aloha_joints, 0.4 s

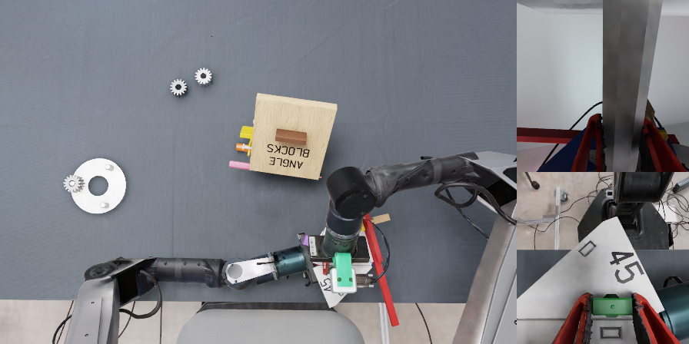R joints 28 147 -47 24 -85 -79, 178 -137 180, -63 2 -78, 2 100 0, 25. L joints 22 161 -67 141 16 104, 208 -166 103, 23 -97 0, 97 23 0, 24. Camera 279 0 995, 11 1 -99, -2 -100 -1
[0.388, 2.817, -1.174, 2.468, 0.287, 1.817, 0.24, 0.497, 2.559, -0.822, 0.412, -1.486, -1.386, 0.26]

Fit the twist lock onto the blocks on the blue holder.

[0.388, 2.817, -1.174, 2.470, 0.286, 1.817, 0.00, 0.495, 2.443, -0.757, 0.361, -1.363, -1.222, 0.00]
